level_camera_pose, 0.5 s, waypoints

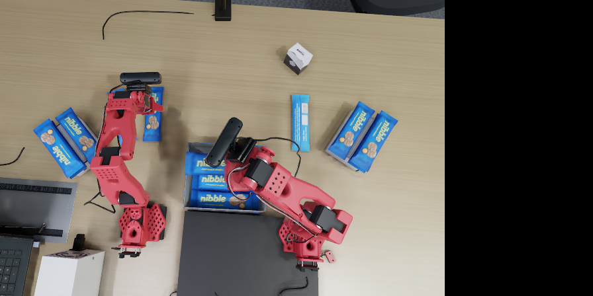R 8 539 100, -25 95 17, -3 16 -99, 36. L -199 662 278, -1 97 24, -100 -2 1, 48. Camera 700, 0 97 25, 100 0 0
R502635275475595517497516401036 L450666320499597524400498501048

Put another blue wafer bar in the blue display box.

R503652278483598512496512401029 L450671319499597524400498501048
